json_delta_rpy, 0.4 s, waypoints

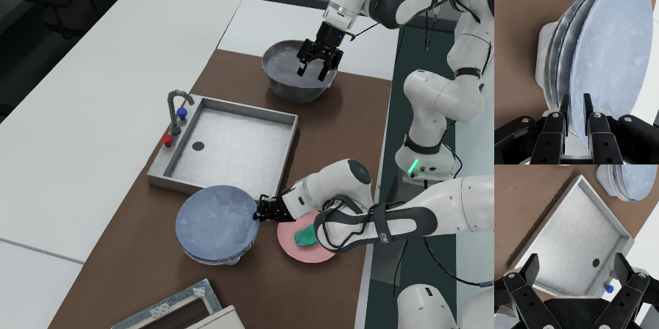R 419 -224 362, 26 47 -85, 65 56 51, 87. L 458 173 172, 66 7 -75, 72 19 66, 16. Camera 301 799 1192, 19 -60 -77, -96 -29 0

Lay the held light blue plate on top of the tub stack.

{"right": {"position": {"x": 0.2, "y": 0.3, "z": 0.0}, "grip": 1.00}, "left": {"position": {"x": -27.7, "y": 0.0, "z": 57.0}, "rotation": {"roll": 1.1, "pitch": -0.9, "yaw": 0.0}, "grip": 0.18}}
